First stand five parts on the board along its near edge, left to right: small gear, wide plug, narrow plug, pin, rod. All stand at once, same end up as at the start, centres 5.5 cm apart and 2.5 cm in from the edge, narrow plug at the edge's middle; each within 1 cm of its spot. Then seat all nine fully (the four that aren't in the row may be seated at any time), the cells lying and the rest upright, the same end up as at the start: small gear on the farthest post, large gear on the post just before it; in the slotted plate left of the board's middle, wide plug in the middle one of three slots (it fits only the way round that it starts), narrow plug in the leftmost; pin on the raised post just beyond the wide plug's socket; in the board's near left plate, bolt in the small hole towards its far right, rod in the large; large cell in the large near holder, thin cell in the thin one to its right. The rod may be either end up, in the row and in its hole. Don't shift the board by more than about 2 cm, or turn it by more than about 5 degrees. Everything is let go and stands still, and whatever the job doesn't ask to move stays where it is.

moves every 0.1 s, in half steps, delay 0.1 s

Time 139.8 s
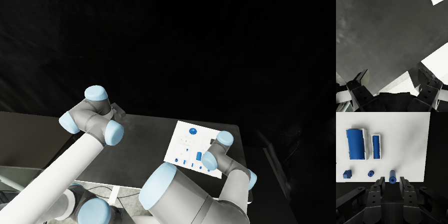C545 R571718353500600499595500470028 L429662367500600502571502430085

R428462524
R390468536
R355482545
R351492547
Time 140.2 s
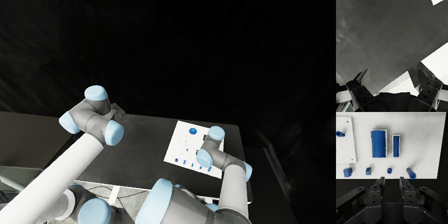C545 R557712357500600499595500470028 L429662367500600502571502430085

R349510549
R349518549
R370542543
R390558534
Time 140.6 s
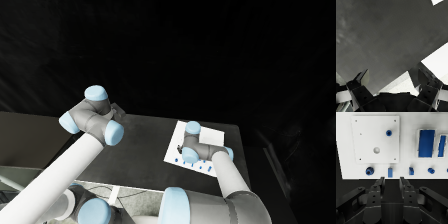C545 R530714365500600499595500470028 L429662367500600502571502430085

R438562521
R469552511
R494528503
R496512502
